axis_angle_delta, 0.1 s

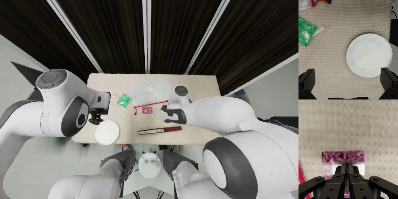R 450 -156 21, 0 -1 -100, -100 -1 0, 1. L 333 257 307, 0 1 -100, -100 -1 0, 85. Camera 197 10 866, 36 1 -93, 3 -100 0

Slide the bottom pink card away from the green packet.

right position: -0.5 -3.5 -0.4; rotation: 0.18 0.46 0.87 1.1; gripper: 0.0
